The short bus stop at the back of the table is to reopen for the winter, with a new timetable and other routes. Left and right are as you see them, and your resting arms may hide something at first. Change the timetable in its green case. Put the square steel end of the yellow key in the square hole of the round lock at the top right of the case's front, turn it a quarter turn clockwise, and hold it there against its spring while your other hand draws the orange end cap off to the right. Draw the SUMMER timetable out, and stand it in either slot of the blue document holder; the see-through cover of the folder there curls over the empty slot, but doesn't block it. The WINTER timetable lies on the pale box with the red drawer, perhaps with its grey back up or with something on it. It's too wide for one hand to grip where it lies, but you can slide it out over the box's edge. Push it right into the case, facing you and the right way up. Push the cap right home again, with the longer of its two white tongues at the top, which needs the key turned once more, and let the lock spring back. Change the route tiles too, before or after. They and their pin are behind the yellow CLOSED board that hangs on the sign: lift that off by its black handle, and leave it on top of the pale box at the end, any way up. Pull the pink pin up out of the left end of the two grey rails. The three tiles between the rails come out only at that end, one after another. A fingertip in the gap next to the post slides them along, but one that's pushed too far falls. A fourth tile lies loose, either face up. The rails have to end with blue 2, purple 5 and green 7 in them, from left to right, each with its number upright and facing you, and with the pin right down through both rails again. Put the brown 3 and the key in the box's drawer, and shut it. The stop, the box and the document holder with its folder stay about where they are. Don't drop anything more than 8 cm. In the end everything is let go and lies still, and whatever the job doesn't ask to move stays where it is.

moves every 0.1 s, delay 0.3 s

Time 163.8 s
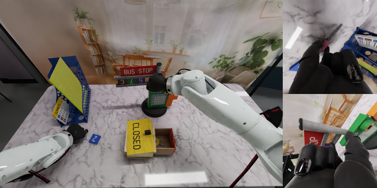C548 R517611375508577563597508477053e595588272 L406677322492600500498500600019e375575237

R489500499 L504469509502500497500
R490500499 L510474513501498493500
R489499499 L516476518501497488500
R489499499 L517475521503498489500
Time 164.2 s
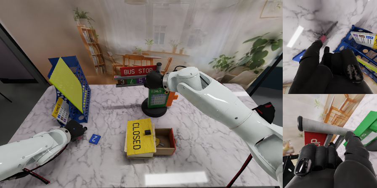C548 R514611378508577563597508477053e591588275 L408668323494600500498500600019e374571236

R491500499 L516475521503498489500
R493500499 L519475521502498487500
R494500499 L517476520502498488500
R496500499 L516477520502498488500
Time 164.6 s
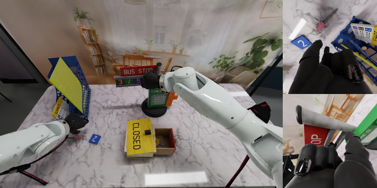C548 R510611378508577563597508477053e589588276 L413660329509600501494500600019e373569236

R497500500 L518475522502497487500
L516477521502497489500
L517476520502498489500
L519475521502498487500
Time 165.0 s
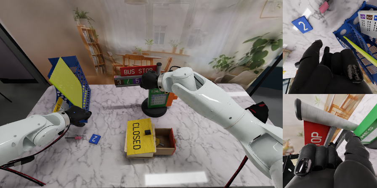C548 R509611378508577563597508477053e589589277 L421651336527596503491500600019e373569238

L517476520502498488500
L517477520502497488500
L518476521502497487500
L517477520502498488500
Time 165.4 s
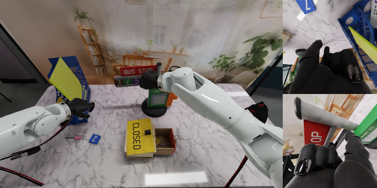C548 R508611378508577563597508477053e588589277 L428642343543590506487500599019e374571240

L517477520502498488500
L519475521502497487500
L518477519502497489500
L518477519502497488500
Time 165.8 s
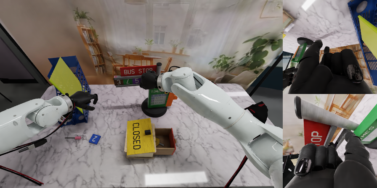C548 R508611378508577563597508477054e588589277 L434634350557582509484501599020e376574243

L519475521502497487500
L516477519502498488500
L517477519502499489500
L516479519501500490500
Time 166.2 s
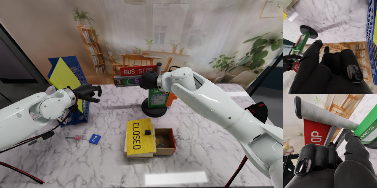C548 R508611378508577563597508477054e588589277 L442626357570570513480502598020e378577247

L515480518501500490500e512513512
L511484515501500492500e510511509
L509489513501503495500
L506493511500506498500
